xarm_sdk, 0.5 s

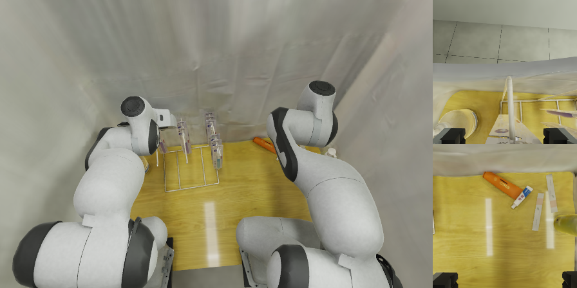R 329 -348 347, -2 -1 -100, 3 -100 0, 78. L 436 190 302, 31 4 -95, 9 -100 -1, 61. Camera -91 -42 1126, 48 -2 -88, -5 -100 -1
right.set_servo_cartesian([328.9, -347.6, 346.6, 179.7, 1.2, 1.5])
right.set_gripper_position(850)
left.set_servo_cartesian([436.2, 189.7, 301.5, -179.4, -18.4, 5.2])
left.set_gripper_position(660)

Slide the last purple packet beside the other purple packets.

right.set_servo_cartesian([328.8, -347.6, 346.6, 179.8, 1.2, 1.6])
left.set_servo_cartesian([436.9, 185.1, 304.6, -180.3, -19.8, 6.0])
left.set_gripper_position(658)
